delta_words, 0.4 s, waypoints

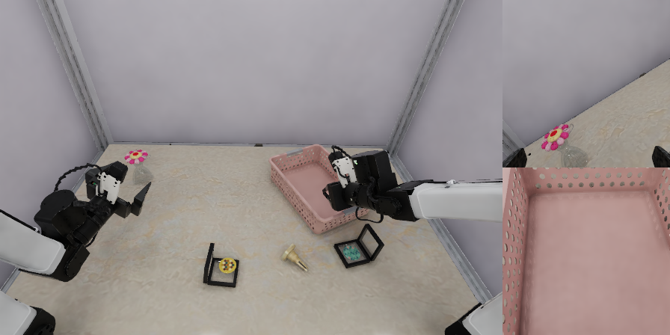R 234 533 551, -26 61 75, 93 -4 36, 40. L -296 467 524, 33 -8 94, 87 42 -27, 96. Camera 650, 1 64 77, 100 -2 0

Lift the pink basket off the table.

R left 69 up 3 away 9 tipnear 8 ccw 4 tipright 1 close 1 L right 35 up 35 near 14 tipaway 11 cw 11 tipleft 10
